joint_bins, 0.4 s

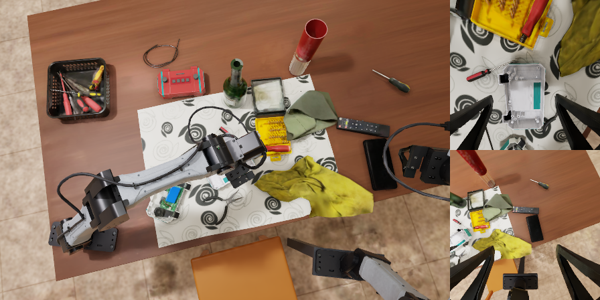R joints -12 76 98 -83 -7 -10, 274 -438 315, 49 2 -87, 0 -100 -2, 98. L joints -59 133 117 -61 -3 -4, 266 -33 72, 16 -18 -97, -81 -58 -3, 98. Camera 102 -18 946, 22 2 -98, 10 -99 0

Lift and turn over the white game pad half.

128 128 128 128 128 128 255 129 131 124 136 129 129 255
